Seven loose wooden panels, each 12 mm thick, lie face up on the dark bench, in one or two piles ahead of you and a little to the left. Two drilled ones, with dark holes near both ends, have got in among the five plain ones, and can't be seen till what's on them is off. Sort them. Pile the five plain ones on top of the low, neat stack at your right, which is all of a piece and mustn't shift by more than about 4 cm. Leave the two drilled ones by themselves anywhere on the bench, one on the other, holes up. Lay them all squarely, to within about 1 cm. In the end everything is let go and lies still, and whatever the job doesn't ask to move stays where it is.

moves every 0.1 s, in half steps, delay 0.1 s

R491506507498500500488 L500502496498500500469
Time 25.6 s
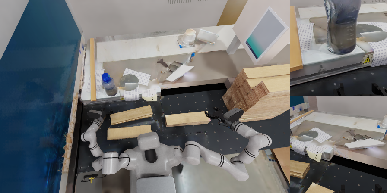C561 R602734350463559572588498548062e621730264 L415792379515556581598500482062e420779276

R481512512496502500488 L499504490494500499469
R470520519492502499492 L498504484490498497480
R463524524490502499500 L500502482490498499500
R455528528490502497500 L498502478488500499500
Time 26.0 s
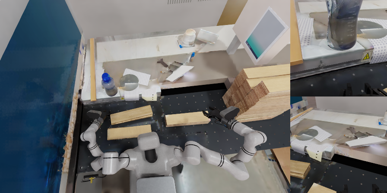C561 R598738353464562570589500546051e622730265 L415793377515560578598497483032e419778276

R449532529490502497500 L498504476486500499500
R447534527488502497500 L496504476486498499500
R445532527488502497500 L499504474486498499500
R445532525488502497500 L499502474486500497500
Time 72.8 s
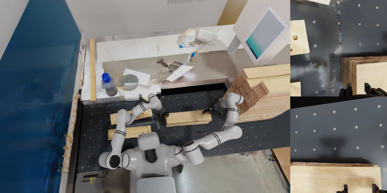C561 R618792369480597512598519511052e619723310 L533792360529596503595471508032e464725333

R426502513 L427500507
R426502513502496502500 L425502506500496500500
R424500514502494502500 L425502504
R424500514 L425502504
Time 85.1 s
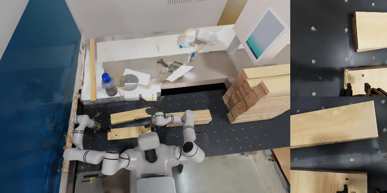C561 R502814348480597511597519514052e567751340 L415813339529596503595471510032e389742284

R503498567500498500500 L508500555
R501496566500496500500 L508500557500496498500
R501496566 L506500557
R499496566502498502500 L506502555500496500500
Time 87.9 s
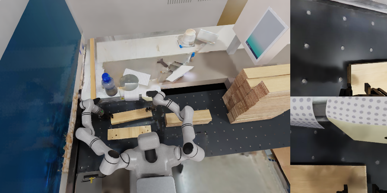C561 R504817385479597510596519520051e562742344 L417816369529596505594470517032e403738313

hold
R500510498 L500510500
R500522498 L500520500
R502526498 L500524498
R506524499 L498520498
R494514497 L510512501
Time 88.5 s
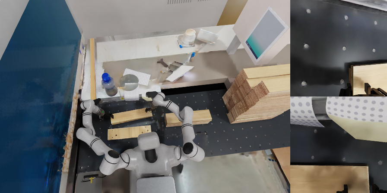C561 R503819385478597510596520520051e562743344 L418819369529596505594470517032e403740313

R486508497 L520506502
R478502496500498502500 L524500502
R478500496 L522498502502502496500
R484492496 L518492502
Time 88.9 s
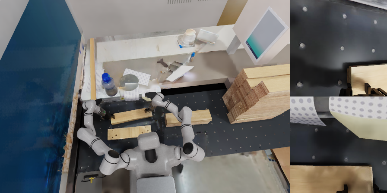C561 R501821385479597510596519520052e560744344 L420821369528596505594471518032e403741313

R484484496 L518486502
R484472496 L518470504
R484460498499500506500 L516458506
R484470498499500506500 L515468510
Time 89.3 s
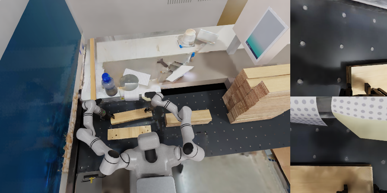C561 R501818384480598509596518520052e560743344 L420818368528596505594471518032e403740312

R486486499 L517482508
R486494497 L517490506
R486494497 L517492506
R484494496 L516492506
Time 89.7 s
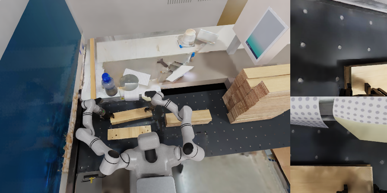C561 R501816384479597509596518520052e560741345 L420816369528596505594471518032e402739312

R484494496 L516492506
R486494497 L516494506
R486494497 L516494506
R486494497 L516494506
R486494497 L516494506
R486494497 L516494506
R486494497 L516494506
R486496497 L516494506
R496486496 L526484505
R505476494 L534476503
R517466494 L546464505
R523462492 L552458503
R533456491 L560450502502504496500
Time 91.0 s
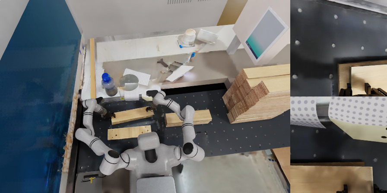C561 R506812384480597509596518520052e564740345 L424812368528596505594471519033e402738312

R537450490 L566446503502506496500
R539448492500502504500 L568442505502506496500
R539448492 L568442505505506494500
R541450492 L570444505505506494500
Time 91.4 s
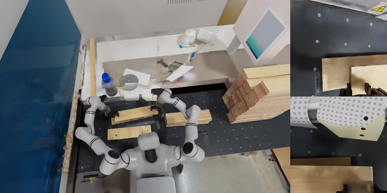C561 R515803382480597509596518519052e573737345 L434803367528596504594472519033e403736314

R541452490499502506500 L570446503502506496500
R547460491 L576454504504506496500
R551468491 L580462502505506494500
R555480490 L586474501503506494500
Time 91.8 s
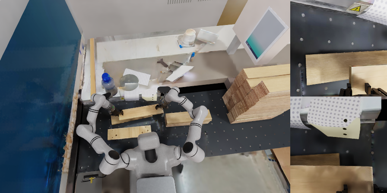C561 R526794381479597510596519518052e582733343 L444795367528596504594472518033e406733317

R558486488500502504500 L588482501503506494500
R560492486 L591490499503506494500
R560496488 L589492499502506496500
R560498488 L590492501504506496500
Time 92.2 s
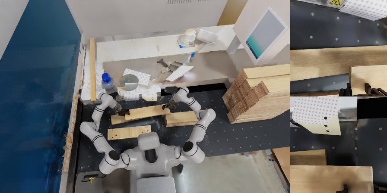C561 R540792379479597510597519517052e593733338 L458793366528596503594472517033e411733321

R560498488500502504500 L590492501505506494500
R560496486 L590492501505506494500
R560496486500502502500 L590492501505506494500
R560498486 L590492501505506494500e552510525
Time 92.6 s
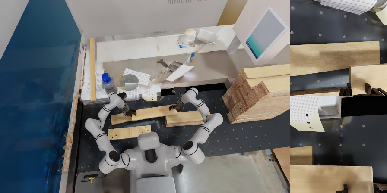C561 R554792377479597511597519516052e602733331 L472792365528596503595472515033e418734326

R560498486 L590492501503504494500e554508524
R560498486498502504500 L591492497503504494500
R560498486498504504500e528504467 L591492499503504494500
R560498486e526504466 L590490501503506494500
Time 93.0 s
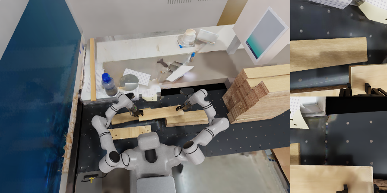C561 R568792375480597511597519515052e609732324 L486792364528596503595472514033e427735330

R560500486 L590490501503504494500
R562498486500502504500 L591490499503504494500
R560498486 L591492499503504494500
R560498486498504504500 L591492499503504494500
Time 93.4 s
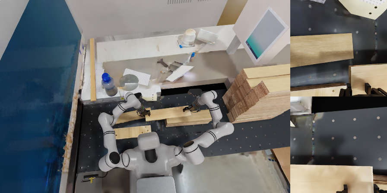C561 R583792373480597511597519514052e614732318 L500792363528596502595472512033e438733333

R558498486 L591492499503504494500
R558496486 L591492499503504494500
R558496486 L589492497503502494500
R558498486500502504500 L589492497503502494500
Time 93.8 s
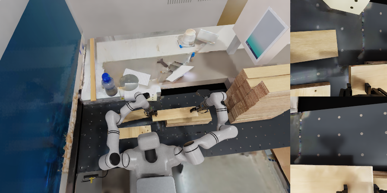C561 R597791372480597511597518513052e617729313 L514792362528596502595472511033e449731335

R558498486 L589492497503504494500
R558498486498502504500 L589492499502504496500
R556496486498504504500 L587492499502502496500
R552498485 L583492496503502494500
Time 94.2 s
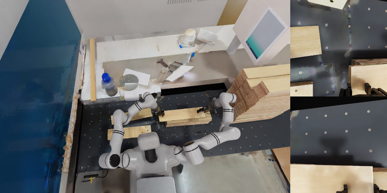C561 R611791370480597512598519512052e619727310 L528792362528596502595472510033e462727334

R546498487 L579492498503504494500
R537502488 L570494499503502494500
R531504491 L562498498503502494500
R513502493 L544496499503502494500
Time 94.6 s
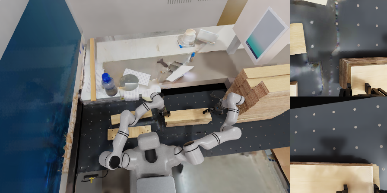C561 R622792368480597512598519511052e619725310 L539792361528596502596472509033e473724331

R500506496 L532502499503500494500
R496514496 L528510501501500494500
R492518495 L526512503501502494500
R489518493 L520508502503500494500
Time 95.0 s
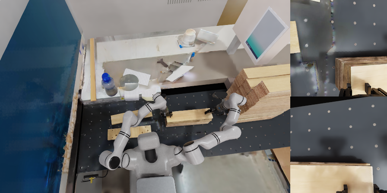C561 R625793368481597512598518510052e619725311 L542794361528596502596472508033e476724329

R495512493 L512502501502500496500
R499506494498500502500 L506496501
R502502496 L500494502502502498500
R500500496 L500496504
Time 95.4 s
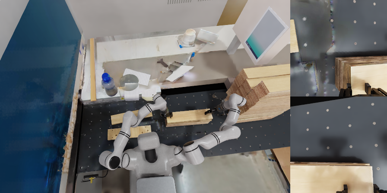C561 R625795368480597512598519510052e618725311 L543796360529596502595471508033e476725329

R505498494 L495494506
R509496495 L491494505
R513496493 L487492505
R511498493 L489496505
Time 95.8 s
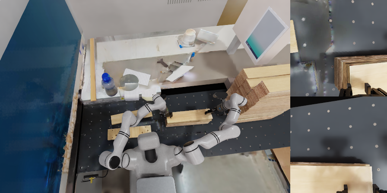C561 R626795368479597513597520511052e618725313 L542794360530595502595470507032e474725330

R509500493 L491500507
R507500493 L493500507
R507502491 L495500506
R507502491 L495500506
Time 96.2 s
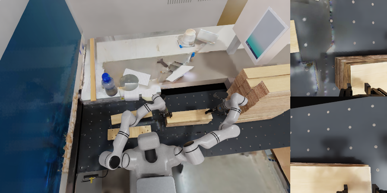C561 R626794369479597513597520511052e618724313 L542794360530595502595470507032e473725330

R507502491 L495500506
R505502492 L495500506
R502500496 L498500504
hold
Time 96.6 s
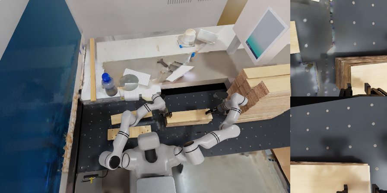C561 R627795368479597512597520511052e618724313 L542794360530595502595470507032e473725330

hold
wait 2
R500488500 L500488500
R500474500 L500474500
R481470504 L484470500
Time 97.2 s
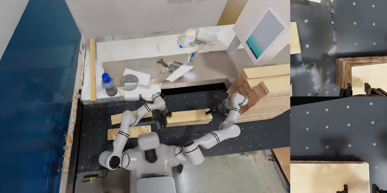C561 R627793367479597511598520510052e618724313 L541793361529596503595471507032e473725331

R463474508 L466474502500498500500
R445488508502496500500 L445486504
R437498508 L435494503
R431502509 L429500505498496498500
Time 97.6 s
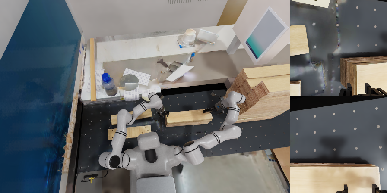C561 R619789369480597512598519510052e618723312 L533789361529596503595471508032e466724333

R429502509500494500500 L429500505
R427502511500494500500 L427502507
R427502511 L429500505500498500500
R426500513502494502500 L429500505
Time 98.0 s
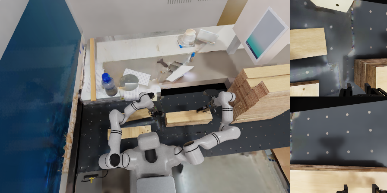C561 R605789371480597511598518511052e618726312 L519789362529596503595471509032e453728335

R427500511502494502500 L429498505500496500500
R425500510 L427500505
R425500510 L429500505
R424500512500494500500 L429500505500496498500
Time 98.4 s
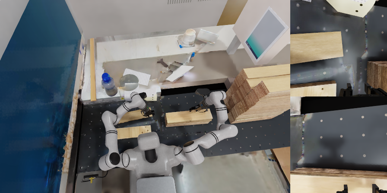C561 R591789373480597512597519512052e616729315 L505789362529596503595471511032e441731334

R424500512500494500500 L429500505
R424500512 L427500503
R425500510500494502500 L427500503500496500500
R425500510500494502500 L429500505
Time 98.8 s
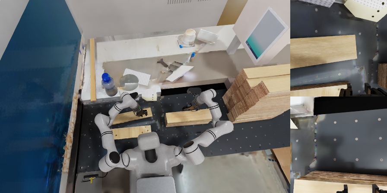C561 R577789375480597511597519514052e612730321 L491789363529596504595471512032e430733331

R424498512 L429500505
R424498512502496500500 L427500503500496500500
R424498512 L427500503
R423498510502494500500 L427500503
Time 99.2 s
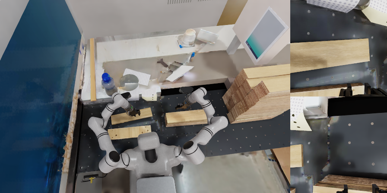C561 R563789377480597510597519515051e606731328 L477789364529596505595471513032e420734327

R423500510502494502500 L429500505498496500500
R425504510500494502500 L429506505498494500500
R427510511 L429512503
R427520511 L432522501
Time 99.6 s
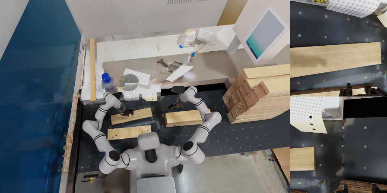C561 R549790379479597510597519518051e598732335 L463790365529596505595471514032e413734323

R429528509502496502500 L435528503500494500500
R433534507 L439536504500494500500
R435538507 L441540502
R435540507500496500500 L441542502
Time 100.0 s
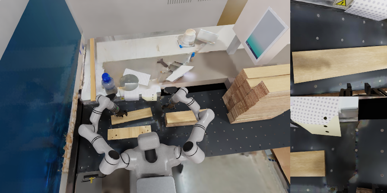C561 R537796381479597510596519519051e589735339 L450796365528596505595471515032e407736317

R435540505 L441544502498494498500
R435540505 L441544502498494498500
R437542506500496502500 L442544500
R435540505 L443542502
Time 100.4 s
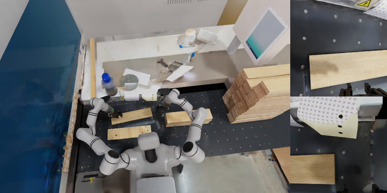C561 R525805383479597510596518520051e581739342 L439804366529596505594470516032e403739313

R435540505 L443542502500494500500
R439538504 L448540501500494500500
R447532503498498502500 L454536499
R462522500 L468524501
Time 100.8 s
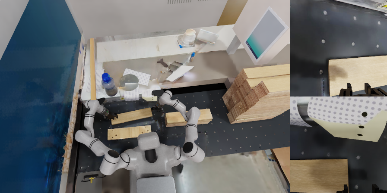C561 R514813384479597510596519521051e572742343 L428812366529596506594471518032e401741310

R470518501 L476518502
R472516501 L480518500
R474514501500496500500 L480518500
R478512500 L486514499
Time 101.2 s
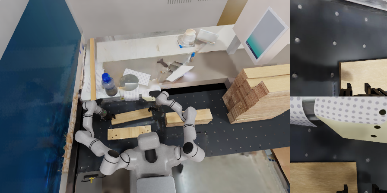C561 R509816385479597509596519521051e567744344 L422816367529596506594471518032e401742309

R482510500 L490512501
R482508500 L492510501500498500500
R484508500 L490510501
R484508498 L492510501
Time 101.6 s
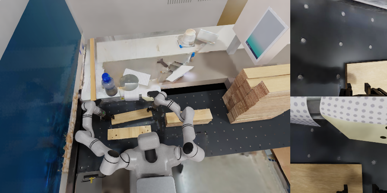C561 R506818385479597509596519522051e564744344 L420818367528596506594471519032e401742309

R484508498 L490510499
R488504499 L496506500
R492502499
R496500500
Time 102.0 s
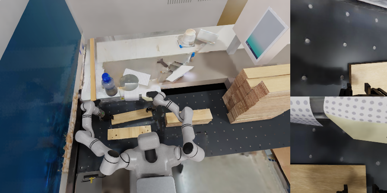C561 R504819385479597509596519522051e562744344 L418819367528596506594471519032e401742309

R494500499
R496500500
R496500500
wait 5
R498510500 L500512500
R498520500 L500522500
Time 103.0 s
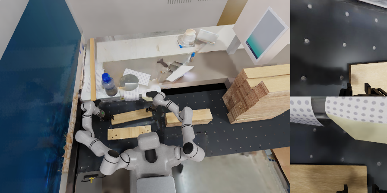C561 R504820385478597509595519523051e562744344 L418819367529596507594471519032e401742309

R500524498 L500524498
R504522496 L500520498
R494514495 L510512501
R483506494 L518504502
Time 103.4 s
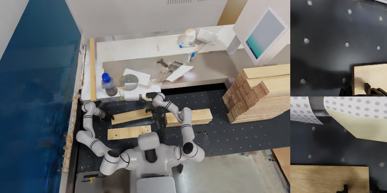C561 R503823385478597509595519523051e561746343 L418823367528596507594471520032e402744309

R476500496500500502500 L524500504500500498500
R476498496500500504500 L524498504500500496500
R482492496 L520492504
R484484496 L518484504
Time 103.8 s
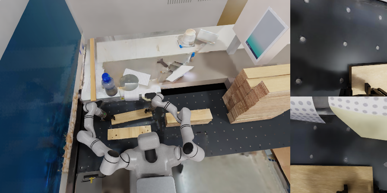C561 R502824385479597509596518523051e559746343 L420824367528596506593471521032e402745309

R484470496 L516470506
R484458498501498506500 L515458508
R484470498501498506500 L515468510
R484486498 L515482510
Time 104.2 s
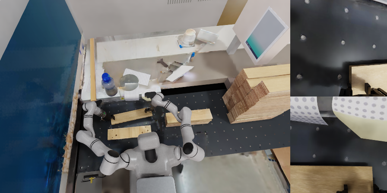C561 R502820385479597509596518523052e560745344 L420820366528596505593471521032e402743310

R484492496 L517490508
R484492496 L517490508
R484492496 L515490508
R484492496 L515490508
R484494496 L516492506
R484494496 L516494506
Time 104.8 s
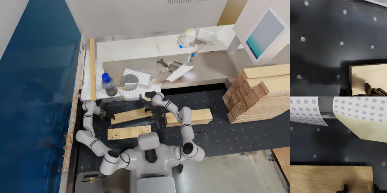C561 R502819385479597509596519523052e560744344 L420819367528596506594471521033e402742310

R484494496 L516494506
R484494496 L514494505
R484494496 L514494505
R484494496 L516494506
R484494496 L516494506
R484494496 L514494505
R484494496 L514494505
R484494496 L516494506
R492484495 L524484504
R503472494 L532472505
R513460493 L542460504503504494500
R521454492498502504500 L550452505502504496500
R529448493 L558442506502504496500
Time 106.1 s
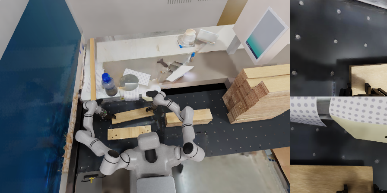C561 R505814384479597509596518523052e564742344 L424815366528596505593471521033e401741310

R531442491 L560438506504506496500
R533440491499502506500 L562436506504506496500
R533442491499502506500 L562436506504504496500
R535442492 L564436507505504494500
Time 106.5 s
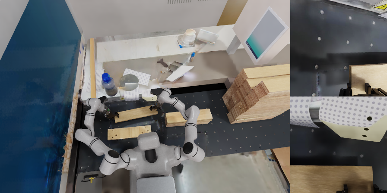C561 R514804383479597509596518521052e571738345 L433804366528596505594472521033e402738312

R533440491 L562436506505506494500
R537446492 L566442505502506496500
R543452490502502504500 L572446505502506496500
R551466489 L582460504505506494500
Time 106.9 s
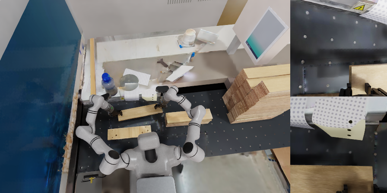C561 R524793381479597509596519520052e579734344 L443794366528596504594472520033e405734316

R556476488 L586472501505506494500
R560486488500502504500 L591484499503508494500
R560492488 L590490501502508496500
R560496488 L590492501502506496500
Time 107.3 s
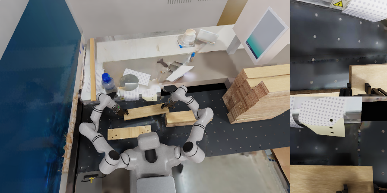C561 R538789379480597510596518519052e589732340 L456790365528596504594471518033e410733321

R560496488499502506500 L590490503505506494500
R562496486 L592492503505506494500
R562496486 L592492503505506494500
R562496486498502504500 L592492503505506494500
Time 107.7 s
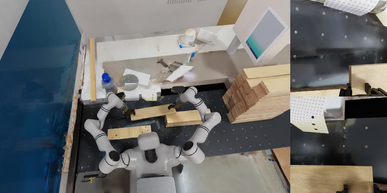C561 R552789378479597511597519518052e600733333 L470790364528596503594472517033e417734326

R562498486 L592490503505506494500
R560498486500504504500 L592490501503506494500
R560498486 L592490501503504494500
R560496486 L592492501503504494500
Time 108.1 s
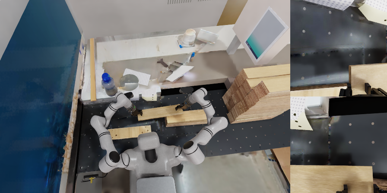C561 R567789376479597511597519516052e607732326 L484789363528596503595472514033e426733330

R562496486498502504500 L592492501503504494500
R560496486 L592492501503504494500
R560498486500504504500 L592490501505504494500
R560498484 L593490499503504494500
